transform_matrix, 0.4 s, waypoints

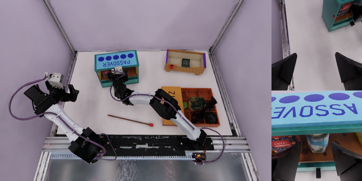R 437 174 148, 99 13 3, 13 -99 -3, 71. L 246 419 242, 89 -18 -43, -20 -98 1, 90. Camera -159 29 954, 49 3 -87, 1 -100 -2
right matrix: -0.024 0.130 0.991 0.437 -0.037 -0.991 0.129 0.174 0.999 -0.033 0.028 0.148; gripper: 0.071
left matrix: 0.419 -0.197 0.886 0.246 -0.079 -0.980 -0.181 0.419 0.904 0.006 -0.427 0.242; gripper: 0.090

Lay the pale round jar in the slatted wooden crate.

right matrix: -0.006 0.146 0.989 0.458 -0.004 -0.989 0.146 0.174 1.000 -0.003 0.006 0.142; gripper: 0.072
left matrix: 0.421 -0.194 0.886 0.246 -0.082 -0.981 -0.176 0.419 0.903 0.001 -0.429 0.242
